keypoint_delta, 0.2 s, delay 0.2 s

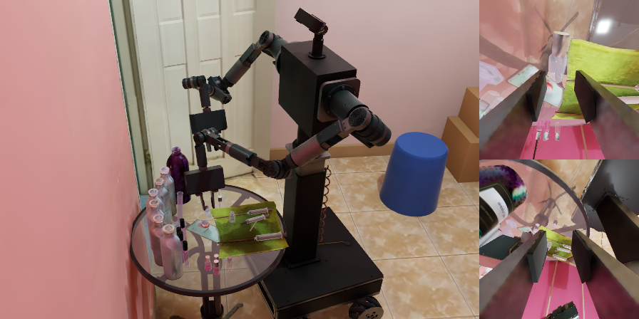R -114 1113 1714, 15 88 -44, 81 15 57, 27. L -126 1257 1506, 11 95 -30, 95 -1 32, 32. Camera 1303, 0 56 83, 100 0 0

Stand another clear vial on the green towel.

R500500500504501503497499497 L498502502494500496503499499
